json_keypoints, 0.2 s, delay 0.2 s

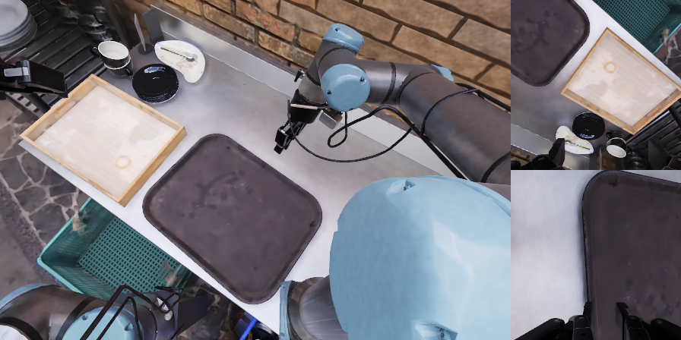R 430 -111 121, -28 33 -90, -64 64 43, 29. L 378 326 422, 48 2 -88, -2 100 1, 88. Camera 76 7 762, 41 -6 -91, -6 -100 3
{"right": {"points": [463.8, -149.9, 229.2, 445.4, -126.2, 110.5, 414.0, -94.9, 131.7]}, "left": {"points": [320.3, 323.9, 527.6, 376.3, 379.9, 422.6, 378.9, 272.4, 421.7]}}

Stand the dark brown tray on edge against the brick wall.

{"right": {"points": [478.4, -128.3, 195.7, 451.1, -103.6, 78.8, 418.3, -75.4, 102.9]}}
